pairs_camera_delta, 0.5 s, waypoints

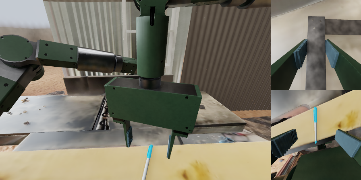R 29 125 268, 3 89 45, 95 12 -29, 86. L 82 58 647, 18 57 81, 94 13 -30, 37. Base. Camera 347, -1 -91 -42

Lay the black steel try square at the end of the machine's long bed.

R: position x=+0 y=+0 z=+0 grip=+1 | L: position x=+0 y=+1 z=+1 rotation rx=+0.2 ry=+0.0 rz=-0.1 grip=-37 | base forward=+0 left=+0 turn_left=+0.0
